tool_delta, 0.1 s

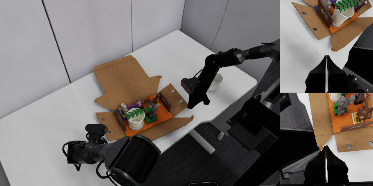R 222 785 589, -32 89 -32, -30 22 93, 0. L -114 796 380, 28 87 41, 96 -23 -17, 0. Camera 879, 0 76 64, 100 0 0

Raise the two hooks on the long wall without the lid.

R484493501500503502500 L495506502497498500500
